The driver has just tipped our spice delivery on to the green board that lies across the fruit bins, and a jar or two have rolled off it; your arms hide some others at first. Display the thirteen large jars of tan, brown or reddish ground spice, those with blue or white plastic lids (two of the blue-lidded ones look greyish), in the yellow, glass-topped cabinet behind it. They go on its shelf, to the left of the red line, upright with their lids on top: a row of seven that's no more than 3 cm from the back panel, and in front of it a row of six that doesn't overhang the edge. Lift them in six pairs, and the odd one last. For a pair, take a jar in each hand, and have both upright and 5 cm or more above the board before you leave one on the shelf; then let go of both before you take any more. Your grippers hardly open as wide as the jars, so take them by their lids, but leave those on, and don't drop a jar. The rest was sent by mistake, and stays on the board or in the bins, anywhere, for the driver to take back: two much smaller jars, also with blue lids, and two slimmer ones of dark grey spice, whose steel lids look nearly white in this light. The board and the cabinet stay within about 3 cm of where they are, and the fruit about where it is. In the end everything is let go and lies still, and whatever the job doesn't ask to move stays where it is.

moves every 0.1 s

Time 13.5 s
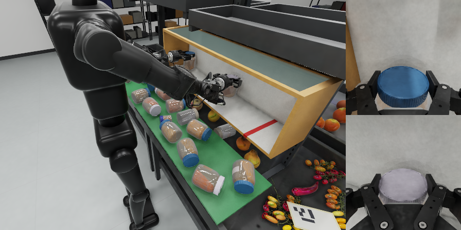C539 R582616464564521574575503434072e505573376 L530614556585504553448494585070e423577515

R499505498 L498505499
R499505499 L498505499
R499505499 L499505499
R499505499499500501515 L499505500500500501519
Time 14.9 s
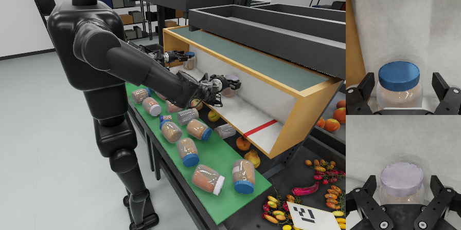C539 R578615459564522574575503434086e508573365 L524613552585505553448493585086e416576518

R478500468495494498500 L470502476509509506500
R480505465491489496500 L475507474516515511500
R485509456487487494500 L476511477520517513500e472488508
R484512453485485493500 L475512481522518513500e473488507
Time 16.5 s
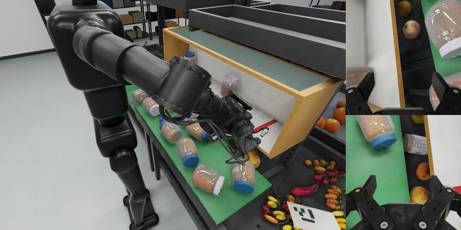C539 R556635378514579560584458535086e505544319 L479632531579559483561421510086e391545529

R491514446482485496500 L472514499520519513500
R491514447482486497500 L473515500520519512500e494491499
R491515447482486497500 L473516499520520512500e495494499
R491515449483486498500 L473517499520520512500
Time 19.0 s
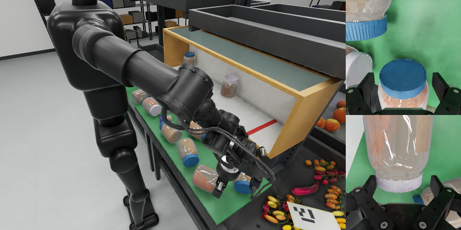C539 R549662339504599516555485582086e507551324 L459662528537593495561472426086e397552529

R498518502 L506517499
R499510501501500501460 L503510500500500500460
R498504500501500501460 L500503500500500500460
R500501500500501500460 L499500500500500500460
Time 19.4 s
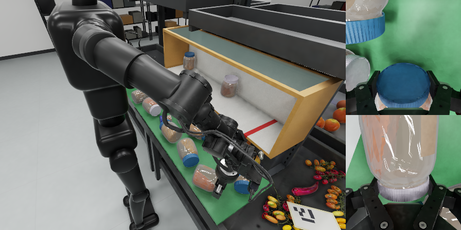C539 R548666339503599516555485582072e508555326 L461665528537593495561472426071e399555528

R500501500500501500460 L499500500500500500460
R499501500500500500460 L499500500500500500460
R499500500500500500460 L499500500500500500460
hold
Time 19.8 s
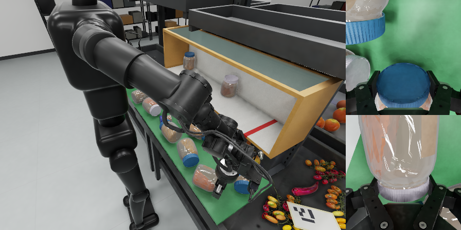C539 R548666339503599516556485582072e508554326 L461665528537593495561472426071e399555528

hold
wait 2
R499492500 L500489501
R500483500 L500478501
R505472501501500498490 L506466500497497498490
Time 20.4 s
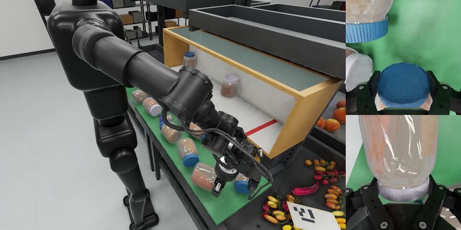C539 R547662339502599516555485582072e507551324 L459660527536593494562471427071e397551529

R506467502501499496490 L510461496493494496490
R509466508501494490490 L516458491486488493490
R512468514501490485490 L521457486480484491490
R513465522501489482490 L526457482478483490490
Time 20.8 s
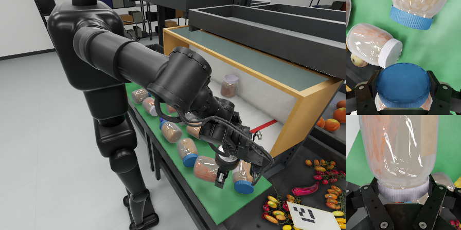C539 R550649343516597517544478587072e503539317 L465644523547586481570450449071e392543529

R514462525501488480490 L528457480477482490490
R516460530501487478490 L531457477476482490490
R517460531501487476490 L532458477476482490490
R517460534501487476490 L536461477475482491490
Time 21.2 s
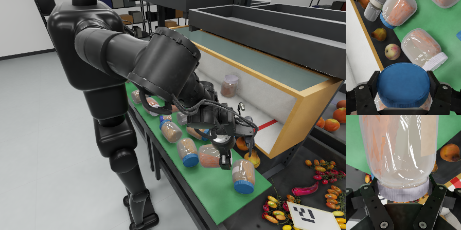C539 R555633354542588522518468593072e498531311 L477627514565569469571430490071e390540529

R517461535501488477490 L538464477475482492490
R519463537502488476490 L543467476475483492490
R520465537502488476490 L546469476475483492490
R521469539501489476490 L549473477475482493490
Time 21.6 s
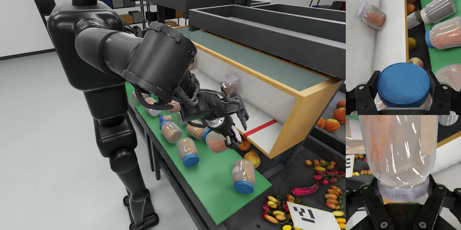C539 R562618369565569533490465593072e497531311 L493616506580550467560428535071e393545529

R521472541500489476490 L551476477474482494490e515531498
R523477544500489476490 L553479477474482495490e520537496
R525481545500490476490e518527517 L554483478473482496490
R527487545499493477490e520534523 L554488479473482497490
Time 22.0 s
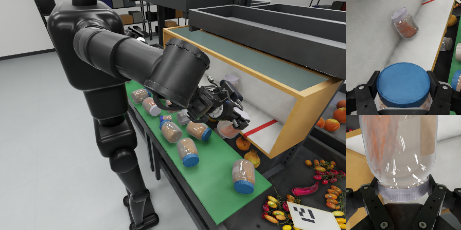C539 R570609387579543543465474590072e504538318 L513611499590535475541447574071e402558527

R527490544499495477490 L556489479474482497490
R524494542498497479490 L554492480475483498490
R522496538497499481490 L552493480475483499490
R518497531498500485490e505535525 L544494483479486500490
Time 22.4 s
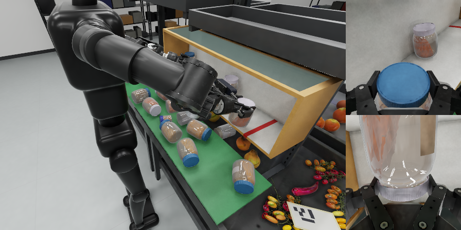C539 R579607403587520545456489589072e511551331 L533611492595528488519477595071e416573520

R515497526498500487490e499534518 L538494484482489500490
R512499516499501491490 L528495491487491500490
R509500513499501493490 L521495492491493500490
R506497507500500495490 L512495496495496499490
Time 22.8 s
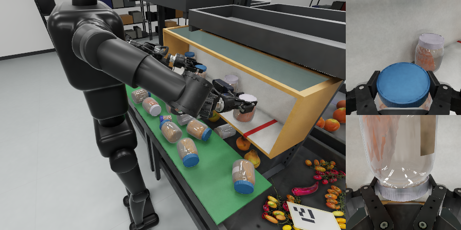C539 R582607410589511544456496590072e511560337 L542612488596528495508493599071e424579513

R503497503e497507499 L506494498e502505495
R502497500e497505496 L503495501
R502497499 L502496499
R502497499 L502496498
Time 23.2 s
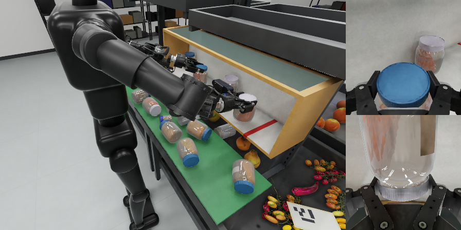C539 R582607411589510545455497589072e510562337 L543611488596528495507494600071e424580512

R502497499 L502496499
R502497499 L502496499
R501497500 L501497500
L501498500
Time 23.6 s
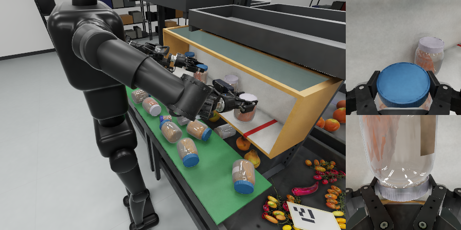C539 R583606410589510545455497589072e510562336 L543611488596527495507494600071e424580512

hold
hold
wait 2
R509504505499500501490 L511502499
R519507509499500502490 L522503498
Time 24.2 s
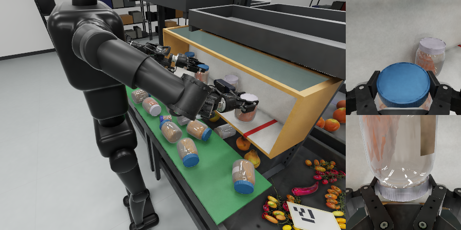C539 R584607411589510545455497589072e510562337 L545611488596527495507494600071e426580511

R532508515499501503490 L534504496
R539508518499501503490e501515527 L542506494
R535504517499500502490e499515526 L538505495
R528505511 L530503495
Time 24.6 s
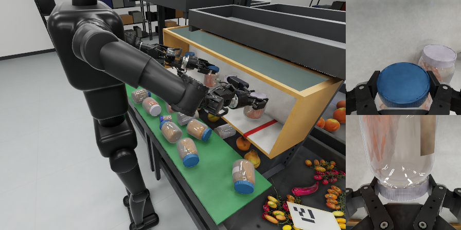C539 R599610418588515545455497589072e511567348 L561613486596527495507494600071e440579503

R522507508 L524505497
R519505509 L521505497
R513507506 L514507498
R508508503 L508508499
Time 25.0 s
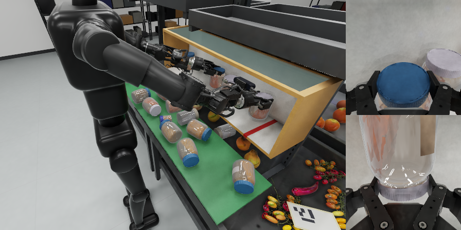C539 R606612421588514545455497589072e510569357 L568615486596527495507494600071e447577497

R503506502 L503507499
R499506500 L501503499
R498506500
R498506500
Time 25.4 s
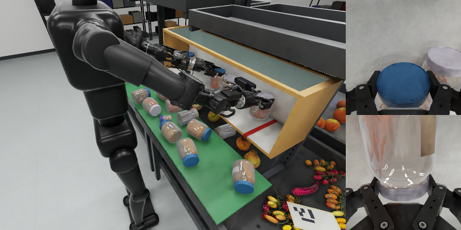C539 R607612421589514544456497590072e510570359 L568616486596527495507494600071e448577495

R498506500
R498506500
R498506500
R498506500
R498506500499500502515 L500501500500500500517
R498506500499500502515 L500502500500500500517
R488503496500500501514 L489498501500500500515
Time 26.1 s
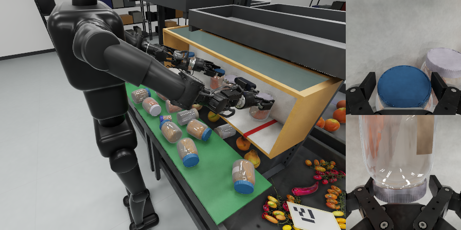C539 R606613421589515544456497590084e510570357 L568615485596526495507494600085e447577496

R480497491 L477496503
R471498486500500502500 L462499507500500503500
R466498484500500503500 L453502508499499505500
R467506486504501512500 L445512513494498512500
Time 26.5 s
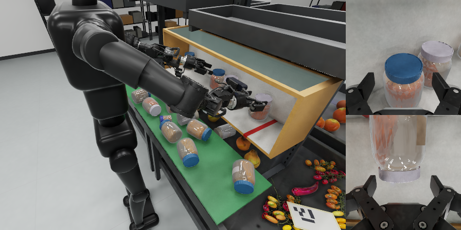C539 R595611416588518543457493590086e510566344 L553614486595531494507497600086e434579507

R469515487508502521500 L441520515491497518500
R470518489509505526500 L438525520491495522500
R470521489509507528500 L437527519490495523500
R469522492509509528500 L437528519491495523500
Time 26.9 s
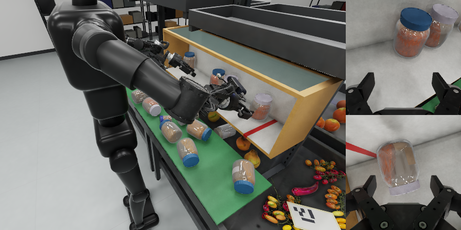C539 R583619411580545540473467591086e509562335 L528623492582557493500513599086e419577516

R469523491507510527500 L437529520492494523500
R468523494506510527500 L437529519492494522500
R468523494506511527500 L436529519491494522500e473476518
R467523494506512527500 L435528518492493522500e477471519
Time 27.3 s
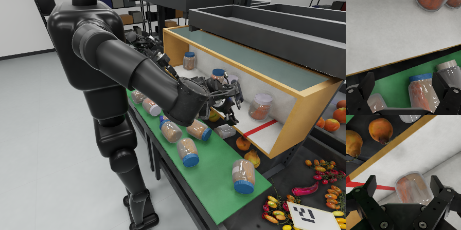C539 R573628408565568535499455589086e508562333 L506632497564576488488525596086e408572521

R465524494505512527500 L434527521494494523500
R465524495505512527500e506489503 L434527517493494523500
R466523495505512527500 L434527518493492522500
R470521494504512525500 L435525517493492521500e486476509
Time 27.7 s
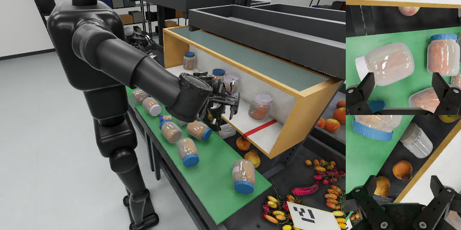C539 R558640405535588531538456581086e510559334 L477643503536592482468530590086e400563525

R469522494503512525500 L436523516494493521500e491474509
R473520495502510521500 L446518515495494519500
R478516497502508517500 L455515512496495517500
R483512498502506513500 L467510509497496512500
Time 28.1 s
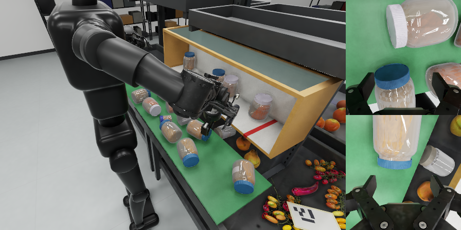C539 R547648403513594532561467572086e511558336 L457649507514596477454527584086e399554528

R488510498501505510500 L476506508498497509500
R494505499500502505500e503496505 L487503504499498505500
R498501500 L495501503
L498501501
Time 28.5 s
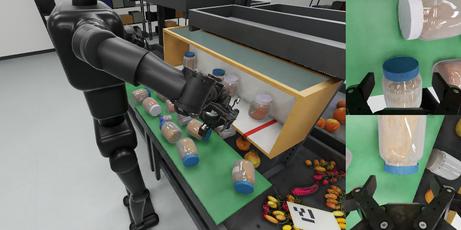C539 R545650403508595531565471570086e512557338 L453650508510597476450526583086e400551529

L497501500
L497501500
L498501500
L498501500
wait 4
R500508502 L500508498
R501516505 L501515496
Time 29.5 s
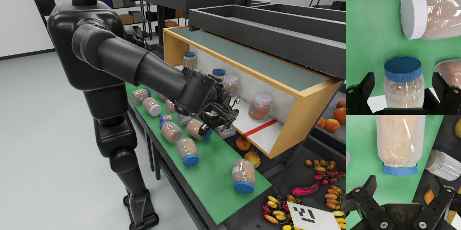C539 R546652404508594532565471570086e512558339 L453652508509597476450525583086e401552529

R499522506 L502520493
R499524506e503506519 L502521492e514508498
R500523505e504504520 L502521492e516506499
R503520504 L503519495
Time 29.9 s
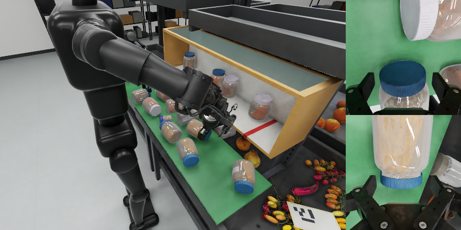C539 R546660406508594532565471570086e513561346 L453661505509597476450525583086e405556528

R502517505 L504517495
R499518505 L503517494
R499512502499501500460 L502510496499500500460
R499505500499501500460e501499505 L501503498499500500460e505499500
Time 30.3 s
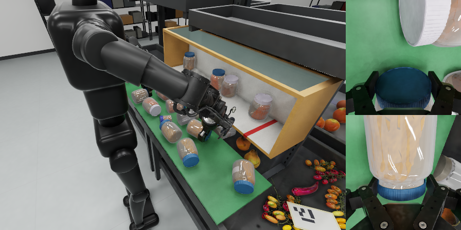C539 R546665408508595532565471570076e512565350 L454666504509597476450525583075e408560527

R500501498500500500460e502496503 L501500499500500500460
R500501498500499500460 L501500499500501500460
R500501499500500500460 L501500499500501500460
R500501499499500500460 L501500499500500499460
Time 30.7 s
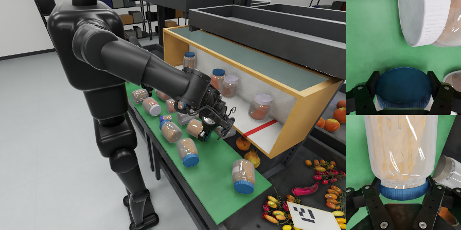C539 R546665408508594532565471570069e513563351 L454666504509597476450525583073e409559527

hold
hold
hold
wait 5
R500490499 L500490499
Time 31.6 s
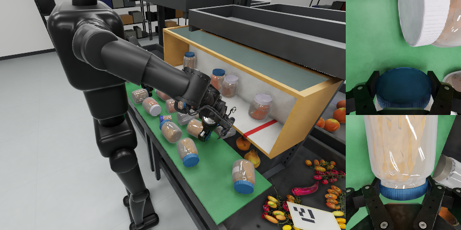C539 R546665408508595531565472571069e513563350 L454665503509597476450526583073e408558527

R499478499 L500481500
R504467501504497498490 L503472502501501498490
R508464502507493496490 L506467502502501496490
R514464500512486492490e503472479 L515466500504503489490
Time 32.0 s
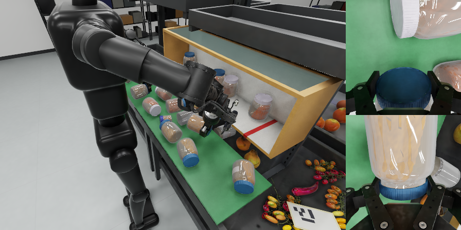C539 R546655408508593535561468573069e514557345 L454657503511596476451526583073e405553529

R518464501516480488490e501475479 L523467500505504482490
R521462496514478484490 L530463497506505478490
R521460497513478482490 L533460497507506478490e487479501
R519459499511479480490 L539458494508506477490e491484501
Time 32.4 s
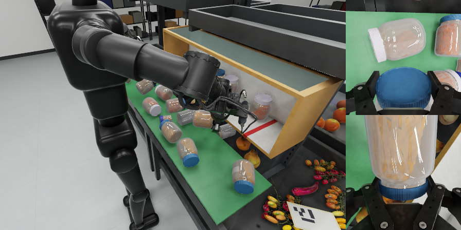C539 R554638408513580558521440578069e514547335 L468641502541590485468530590073e398545530

R519460500509480478490 L543458494509505476490
R517460503508482476490 L544458492510503475490
R517461504507484475490 L543460493510501476490
R517461508505486473490 L544463493511499476490
